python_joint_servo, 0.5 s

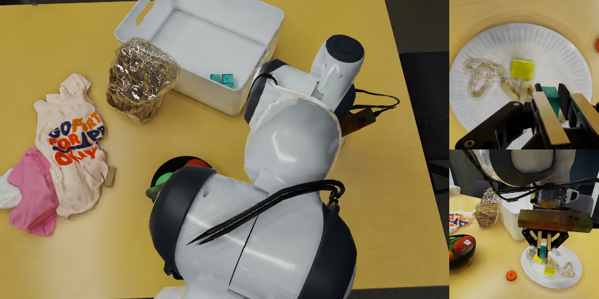R joints -15 1 -18 -136 4 139 -54, 423 -273 90, 3 0 -100, -30 95 -1, 22. Camera -2 -5 1014, 40 -5 -92, -14 -99 0
arm.servo_j([-0.268, 0.012, -0.311, -2.378, 0.064, 2.417, -0.938])
arm.gripper.move(0.022)

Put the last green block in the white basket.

arm.servo_j([-0.269, -0.036, -0.309, -2.370, 0.012, 2.341, -0.878])
arm.gripper.move(0.000)
